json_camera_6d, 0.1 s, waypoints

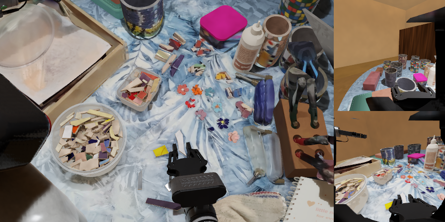R 35 89 957, -17 -62 76, 99 -9 14, 25. L -205 -294 918, 82 -35 46, 53 77 -36, 62. Camera 959, 0 -41 -91
{"right": {"position": [0.035, 0.089, 0.957], "rotation": [0.018, -0.776, -0.631, 0.985, -0.094, 0.144], "gripper": 0.025}, "left": {"position": [-0.205, -0.294, 0.918], "rotation": [0.225, -0.532, -0.816, 0.531, 0.769, -0.356], "gripper": 0.062}}

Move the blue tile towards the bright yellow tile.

{"right": {"position": [0.040, 0.102, 0.951], "rotation": [0.129, -0.893, -0.431, 0.982, 0.054, 0.183], "gripper": 0.025}, "left": {"position": [-0.205, -0.294, 0.918], "rotation": [0.225, -0.532, -0.816, 0.531, 0.769, -0.356], "gripper": 0.062}}
